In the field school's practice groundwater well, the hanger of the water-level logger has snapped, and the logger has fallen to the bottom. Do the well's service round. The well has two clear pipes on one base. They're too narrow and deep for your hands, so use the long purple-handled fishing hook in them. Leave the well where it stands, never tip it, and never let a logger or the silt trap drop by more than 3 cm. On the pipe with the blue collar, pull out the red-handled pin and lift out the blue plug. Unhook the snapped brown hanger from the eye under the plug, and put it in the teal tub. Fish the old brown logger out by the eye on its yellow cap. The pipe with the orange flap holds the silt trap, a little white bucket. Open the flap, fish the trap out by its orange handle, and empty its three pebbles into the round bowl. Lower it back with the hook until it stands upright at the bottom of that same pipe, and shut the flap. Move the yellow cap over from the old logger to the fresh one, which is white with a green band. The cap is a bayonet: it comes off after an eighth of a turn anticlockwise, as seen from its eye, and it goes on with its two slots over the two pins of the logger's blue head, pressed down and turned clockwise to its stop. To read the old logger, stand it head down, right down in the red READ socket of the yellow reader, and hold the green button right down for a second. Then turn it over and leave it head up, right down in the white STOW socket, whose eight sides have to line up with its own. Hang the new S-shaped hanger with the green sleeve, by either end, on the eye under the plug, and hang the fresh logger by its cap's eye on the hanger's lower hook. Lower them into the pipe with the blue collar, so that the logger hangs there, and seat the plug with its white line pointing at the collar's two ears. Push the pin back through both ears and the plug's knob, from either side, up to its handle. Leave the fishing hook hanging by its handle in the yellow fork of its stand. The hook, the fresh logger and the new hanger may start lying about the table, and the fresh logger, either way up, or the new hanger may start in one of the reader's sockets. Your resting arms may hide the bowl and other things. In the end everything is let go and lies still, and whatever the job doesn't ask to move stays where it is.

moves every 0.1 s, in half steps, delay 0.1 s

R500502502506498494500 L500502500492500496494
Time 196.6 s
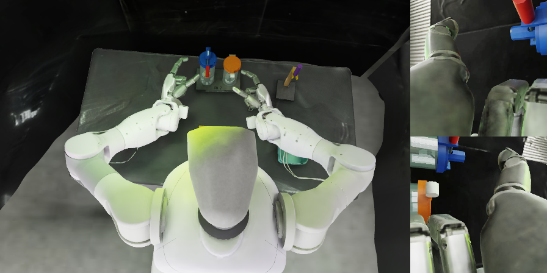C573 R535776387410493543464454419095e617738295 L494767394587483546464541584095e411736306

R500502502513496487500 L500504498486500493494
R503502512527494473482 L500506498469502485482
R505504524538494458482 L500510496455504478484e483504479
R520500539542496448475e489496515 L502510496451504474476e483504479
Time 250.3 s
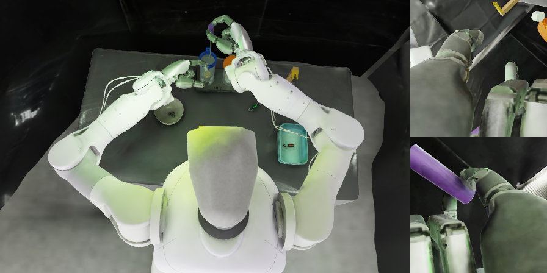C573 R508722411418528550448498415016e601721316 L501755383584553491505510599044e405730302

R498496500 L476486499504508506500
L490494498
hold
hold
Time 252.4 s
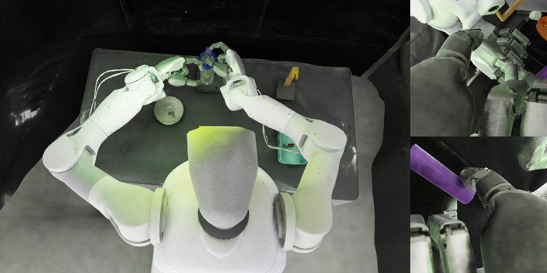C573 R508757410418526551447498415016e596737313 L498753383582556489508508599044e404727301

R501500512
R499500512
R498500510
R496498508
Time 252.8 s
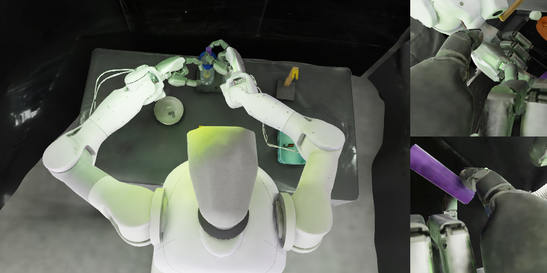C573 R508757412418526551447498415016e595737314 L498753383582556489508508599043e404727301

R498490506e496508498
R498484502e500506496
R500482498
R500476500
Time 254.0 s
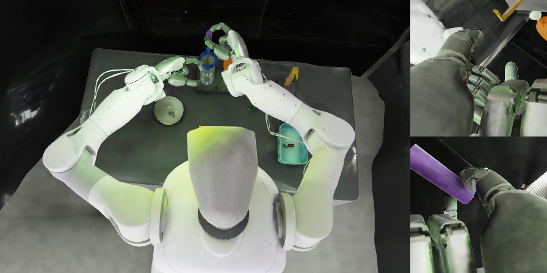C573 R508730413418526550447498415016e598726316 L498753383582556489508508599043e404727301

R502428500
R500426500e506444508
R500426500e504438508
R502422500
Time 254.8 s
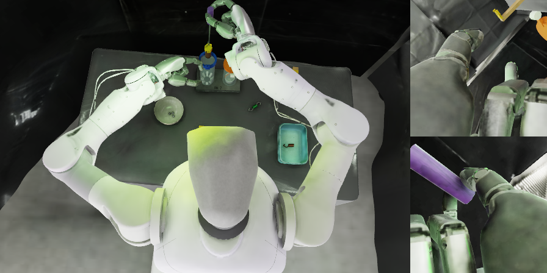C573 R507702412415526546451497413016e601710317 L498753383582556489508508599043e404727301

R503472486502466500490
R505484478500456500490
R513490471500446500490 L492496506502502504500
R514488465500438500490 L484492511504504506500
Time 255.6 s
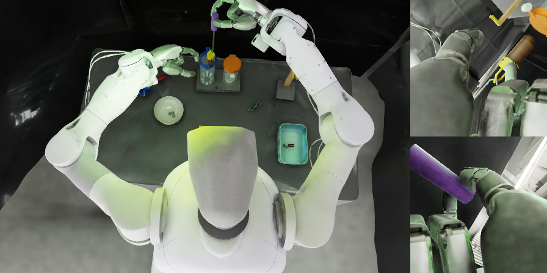C573 R511697399406526476524498403016e600707318 L494746393571568481523504597043e410723310

R497502480500474500490 L542468540511534520500
R497500488500482500490 L541476522509528518500
R498500492500490500490 L529486513505518512500
R498500496500496500490 L520488505504512506500
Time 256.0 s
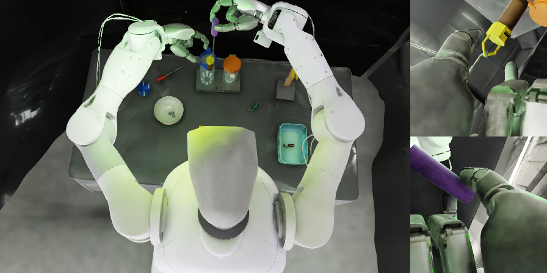C573 R511697396411526463537498407016e595706320 L501741399558577473540502591043e423717321

L508496502502506502500
hold
hold
hold
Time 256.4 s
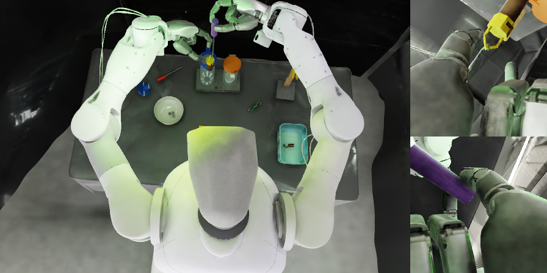C573 R511697396411526462539498408016e594706320 L502740400556578472544501590043e425716323

hold
L508512496500498500500
L514522491
L520532489500496500500
L525540487500494500500
L520532489
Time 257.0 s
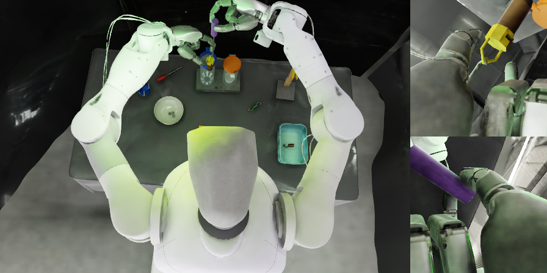C573 R511697396411526462539498408016e594706320 L507747397556579474541501591043e425719322

L512518493
L506508498500500500487
L500502500500500500487
L500498500500500500480
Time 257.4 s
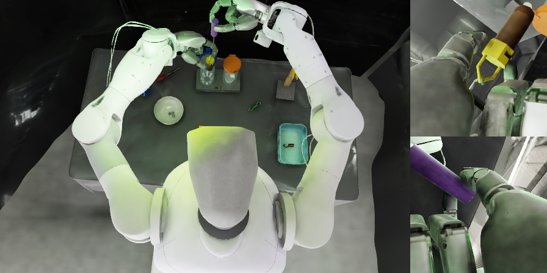C573 R511697396411526462539498408016e594706320 L508749396556578473541501591030e425720322

L500498500500500500485
L500500502500500500478
L500500502500498498478
L500500500500498500478
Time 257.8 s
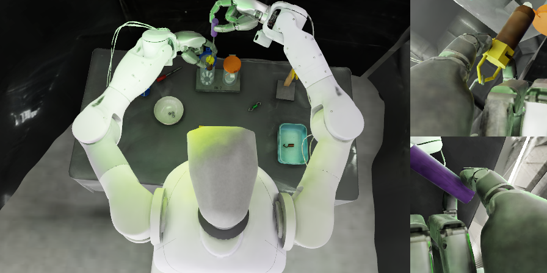C573 R511697396411526462539498408016e594706320 L509749396556578474541501591024e425720322

hold
hold
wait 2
R500508500
R500518500
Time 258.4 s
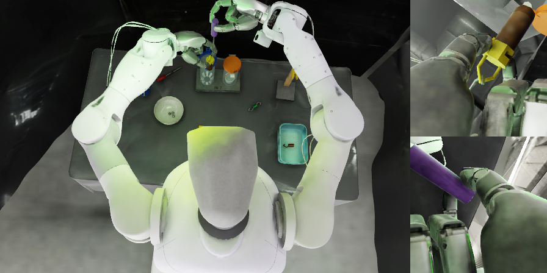C573 R510698396411526462539498408016e595706320 L508749396556578474541501591024e425720322

R514516495
R525508489
R537496484
R543486482
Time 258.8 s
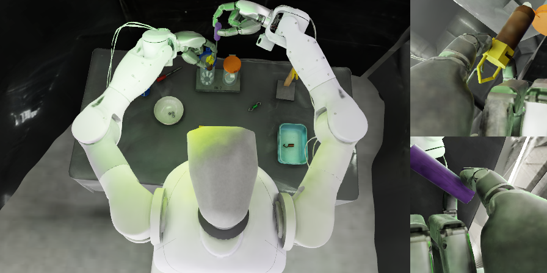C573 R515699393411526462539498408016e600708317 L508749396556579474541501591024e425720322

R557514487500510500490
R568544493500520500490
R584570498500528500490
R592584500500532500490
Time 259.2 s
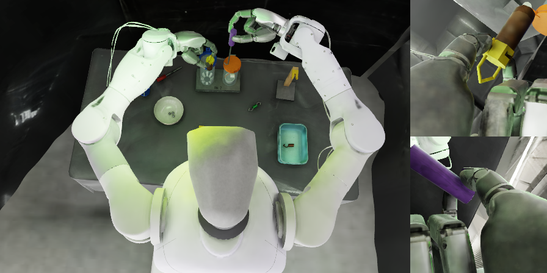C573 R529707391407526473527498404016e612711308 L508749396556578474541501591024e425720322

R598590501500536498490
R598588499500536498490
R598588499500534500490
R596590499500534500490
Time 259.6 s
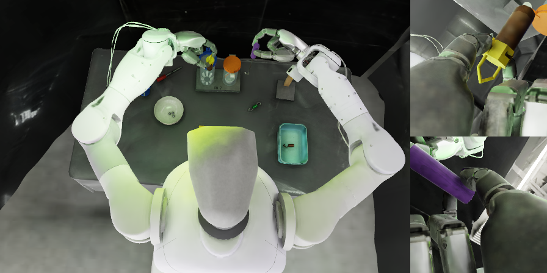C573 R547724391404526495504498400016e624716295 L508749396556578474541501591024e425720322

R594590498498534500490
R596590497498534500490
R594588498500534500490
R594588498500534500490
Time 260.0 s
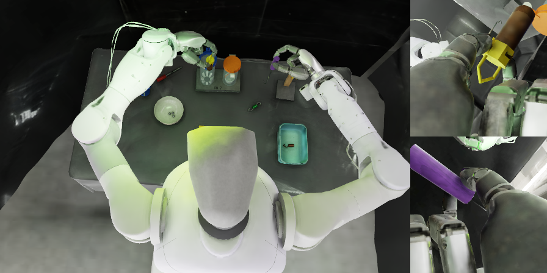C573 R570745391406526523475498403016e631720283 L508749396556578474541501591024e425720322

R590586498500532500490
R586582498500530500490
R568566499500524500490
R554552497498520498490
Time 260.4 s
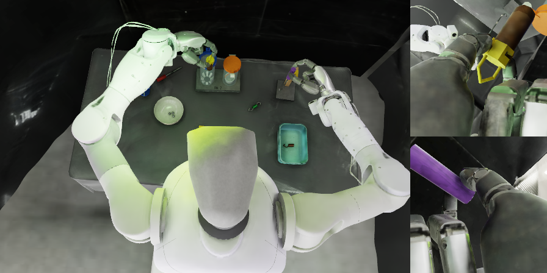C573 R586760391413526541457498410016e632723278 L508749396556578474541501591024e425720322

R536534498500514500490
R524522499500508500490
R510510500
hold
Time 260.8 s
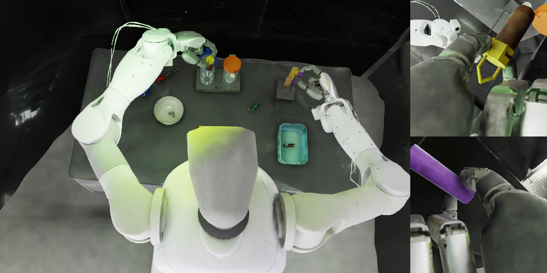C573 R593767390417527549449498414016e632724277 L508749396556578474541501591024e425720322

hold
hold
R503502514
R503502528
R502500534
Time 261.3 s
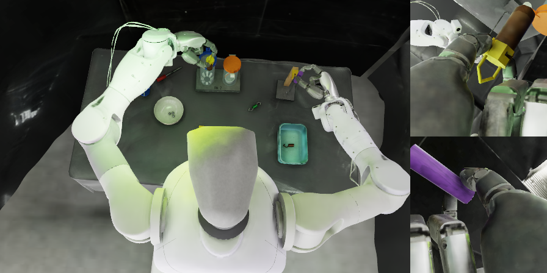C573 R594767392417527549449498414016e632725278 L508749396556578474541501591024e425720322

R504500534498500502490
R504502532
R503502530
R501508516
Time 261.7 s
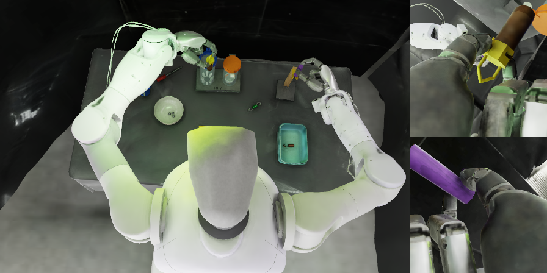C573 R595768400417527549449497414016e629727284 L508749396556578474541501591024e425720322

R500514506
R500510502
Re500510494
Re500510494
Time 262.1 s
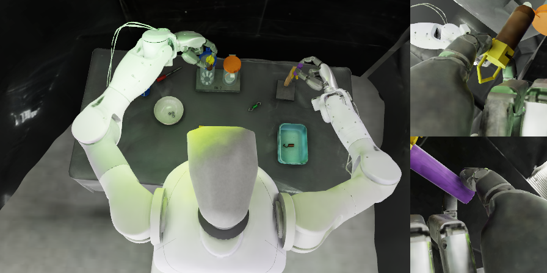C573 R595769401417526549449497414016e628729285 L508749396556578474541501591024e425720322

hold
hold
hold
hold
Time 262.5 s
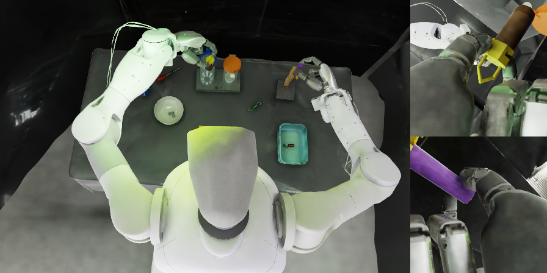C573 R595770401417526549449497414016e628729285 L508749396556578474541501591024e425720322

hold
hold
R500500500500500500514
R500500500500500500508
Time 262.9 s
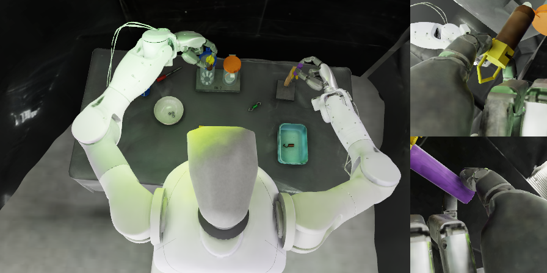C573 R595769401417526549449497414016e628729285 L508749396556578474541501591024e425720322

R500500500500500500515
R500500500500500500511
R514496491500500500506
R527490483
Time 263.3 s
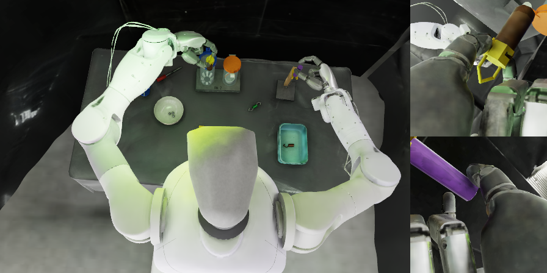C573 R596769400417526549449497414030e629728283 L508749396556578474541501591024e424721321

R537474472496502502500 L500500498494496494490
R538458464490504506500 L502502496487490489490
R480448465471510521500 L504506490475480479490
R418444468455512532500 L507508486465472472490
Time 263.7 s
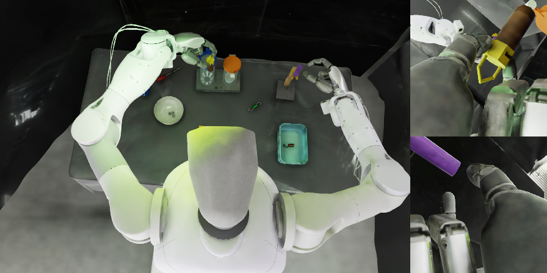C573 R598761394417525549446482418030e632724277 L509749395566569471533508594024e423724320

R391474479453512532505 L507512486459470470490
R379506490453512532505 L507512486458468468490
R373514492446512539500 L507514486460468468490
R378512494440514541500 L505516486458468468490
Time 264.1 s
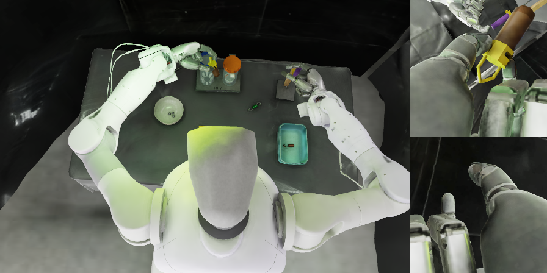C573 R572760390415521548450439439034e633721277 L511751392587541472515531594024e418732314

R379504492442514539500 L507516488458466468490
R381494488444512537500 L509516488460466468490
R399494487457508526500 L509516488460468466490
R417498488471506517500 L510516490458468466490
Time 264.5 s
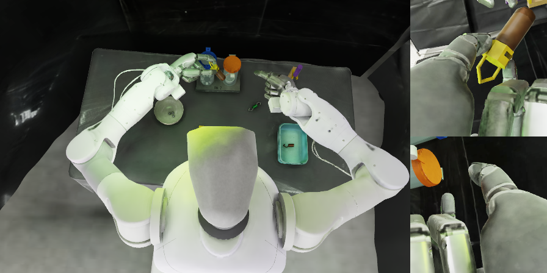C573 R548760387414518548466410474034e628725287 L513754389599510488504557582024e415740307

R446500493482504511500 L510516494458468466490
R468500496490502506500 L510514496460468466490
R486500499494502504500e497478514 L512514497460470466490
Re500470510 L514512499460470466490e513532485
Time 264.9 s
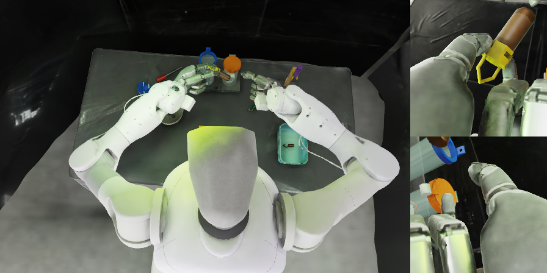C573 R539760386414518548471405484034e625725292 L515757389598484514504579561024e416748302

R502496504 L514514499460470466490e517534485
L512516499460470464490
L512518501458470464490
Re502480504 L514520501458470466490
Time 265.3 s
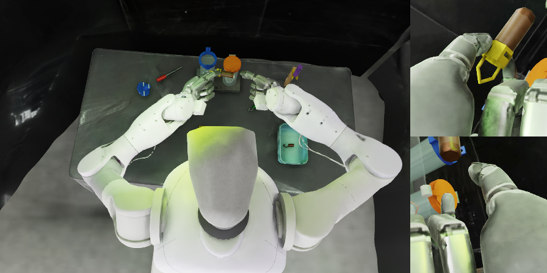C573 R539760386414518549471406484034e625722293 L518760389584468544516592536024e421757298

Re502476506 L512518501465474470490
L512516501469480471490
L508512502479486481490
L506506500487492489490
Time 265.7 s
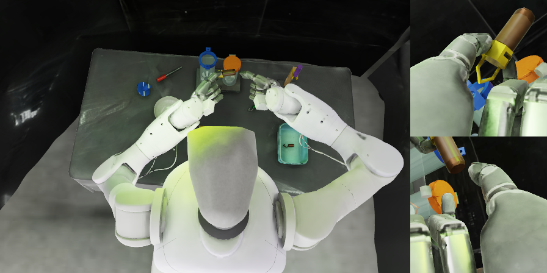C573 R539760386414518548471406484034e625720294 L519764389570466563528594519024e428765294

L502502500494496494490
Re500484502
Re500486502
hold
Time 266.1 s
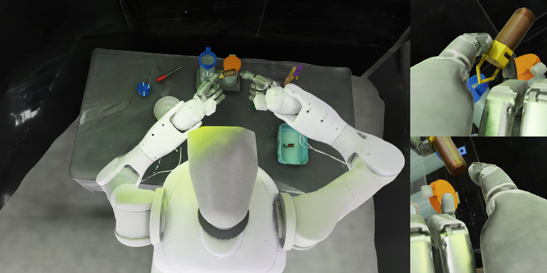C573 R539760386414518548471406484034e625719294 L520764389567466566531594516024e431766293

hold
hold
hold
hold
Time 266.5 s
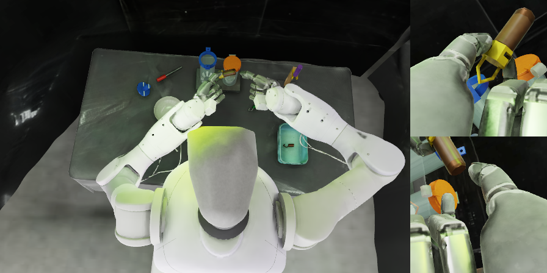C573 R539760386414518548471406484034e625718294 L520764389567466566531594516024e431766293

hold
hold
R490502504
R480506511500502502500
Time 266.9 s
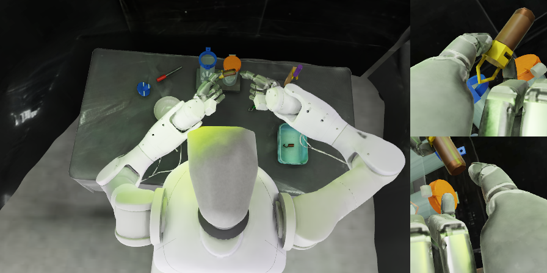C573 R539760386414518548471406484034e624719295 L520764389567466566531594516024e431766293

R467510518
R459512520500502504500
R467506516
R478504509e485490521
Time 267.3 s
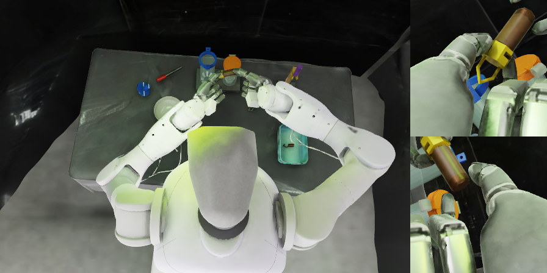C573 R532761390415516550473405484034e620721300 L520764389567466566531594516024e431766293

R490502504500502498491e493484512
R498500502502500498491
R500500500500500500482
R500500500500500500486
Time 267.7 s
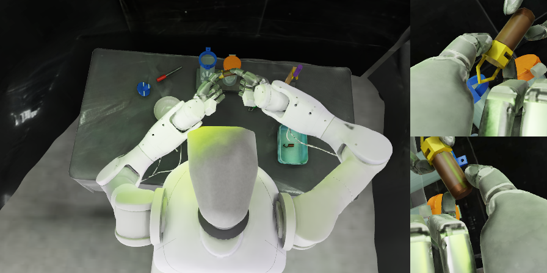C573 R531762391415516550473405484021e619719302 L520764389567466566531594516024e431766293

R500500500500500500482
R500500500500500500482
R500500500500500500482
Re500490502
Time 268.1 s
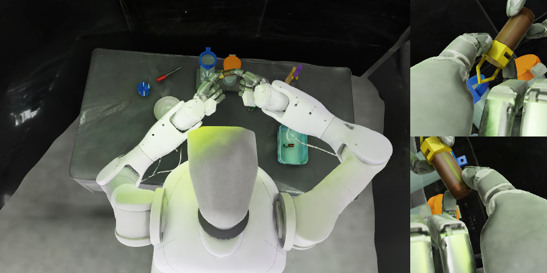C573 R531762391415516550473405484020e619719302 L520764389567466566531594516024e431766293

hold
hold
hold
hold
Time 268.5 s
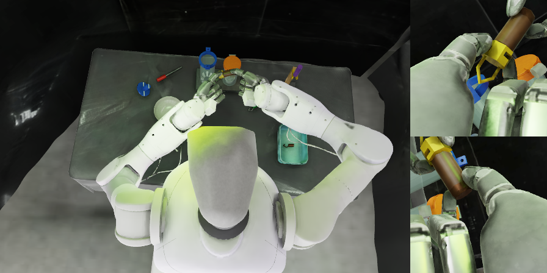C573 R531762391415516550473405484020e619718302 L520764389567466566532594516024e431766293

hold
hold
hold
R500500500518494501490
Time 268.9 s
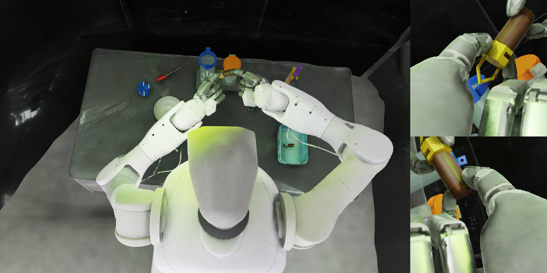C573 R531762391415516550473405484020e619719302 L520764389567466566532594516024e431766293

R500502500534490502490
R500504500550484504490
R500502500566478503490 L502500500496502500490
R502504498566478505490
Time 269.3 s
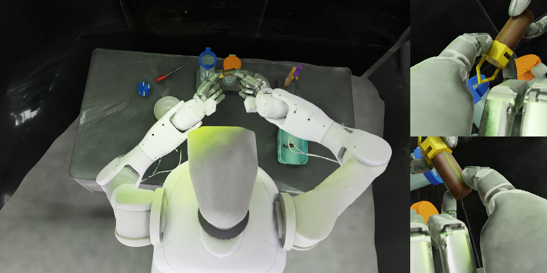C573 R531762392409496541479419446020e619724300 L520764390567467566531594515024e431766293

R500502498564480505490
R500504500546486504490
R498504500526490503490
R498502500512496499490
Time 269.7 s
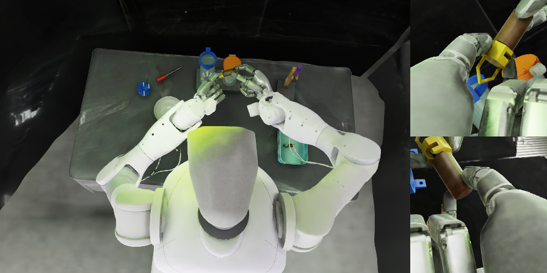C573 R531762392405480526489443419020e617730300 L520764390567467566531594515024e431766293

hold
R506498500 L498500500
R510498500 L496500498
R516496501 L492502498e488490505
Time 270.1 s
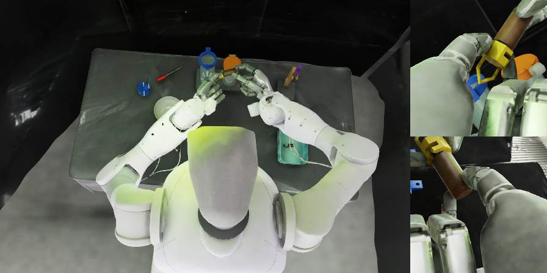C573 R531762392405481526489444418020e617730300 L520764389568467566532594514024e430766293

R524494503 L490504500e486490505
R524492503e511504485 L492502502
R518494501e509508486 L494502500
R510498500 L496500500
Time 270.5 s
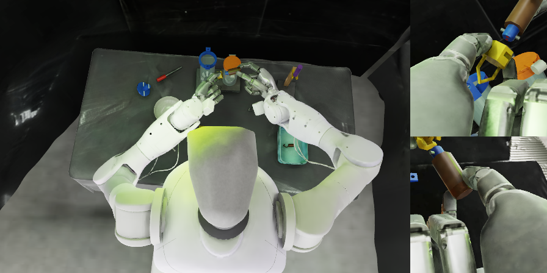C573 R536760392405481526489444418020e619730298 L518765389568467566532594514024e428765294

hold
hold
hold
L496502498504504506490
L492502494509508514490
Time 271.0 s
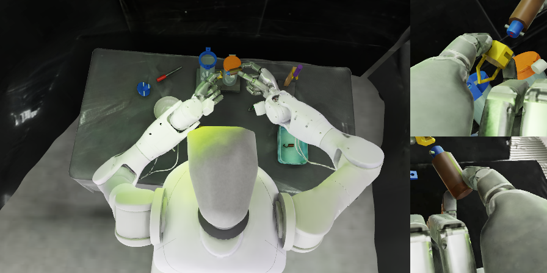C573 R536760392405481526489444418020e619730297 L518765389569467565530594515024e426763294

R492508490504496494490 L483502487521518527490
R485516481507492486490 L477504481534526538490
R470536457514484467490 L467506478540530546490
R457552440522478453490 L465506474544534550490
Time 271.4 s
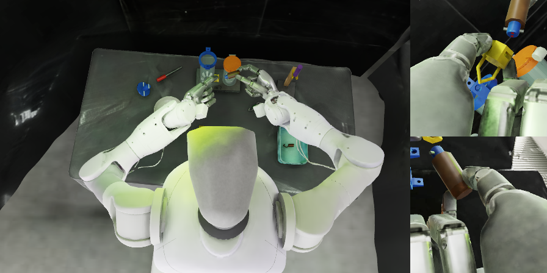C573 R532765387402493518488451414020e619729298 L514766385587476544510594533024e417754296

R448562426525474443490 L465506474545536554490
R444566419529470437490 L467504474545536554490
R442566419529468437490 L467504476547534552490
R440568419529468437490 L465506474545534552490
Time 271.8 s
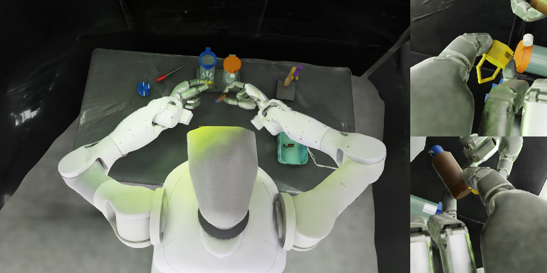C573 R523778372405531501490473404020e619724300 L508767379599500517490579560024e407743296

R442564423529470441490 L467504474545536552490
R444560425527472443490 L467504476547536552490
R453550438522478453490 L467506474545534552490
R462538452518482463490e464488534 L467504474545534552490
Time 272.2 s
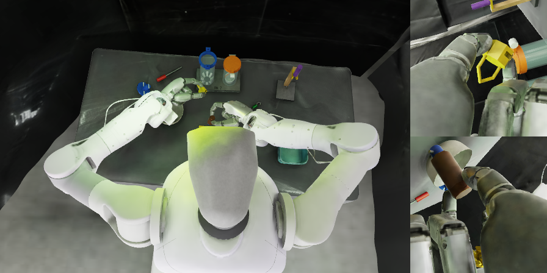C573 R511792355429570493504494400020e613718308 L501768374593537497484548587024e401733295

R475524469511488475490e475494521 L469504475542534550490
R485514481505492486490 L471504475540532548490
R494508490504496494490 L475502479534526538490
L481502485527522529490
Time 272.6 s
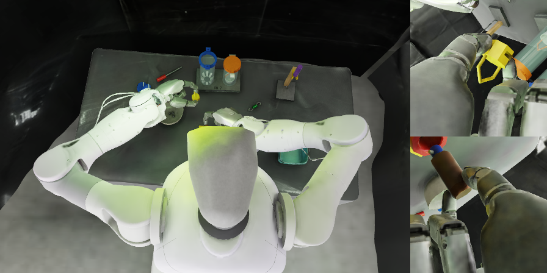C573 R507797349443582493513501401020e608716312 L494769368569572493498511599024e398726293

L488502491517514519490
L492502494509508512490e496484500
L496502496504504506490
hold
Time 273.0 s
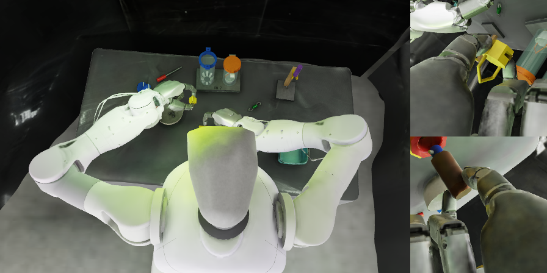C573 R507797349442582493513501401020e607716313 L492769366561579495505503600024e397724292

hold
hold
R500502502500508500490
R500504502500514502490
R500510498500514502490
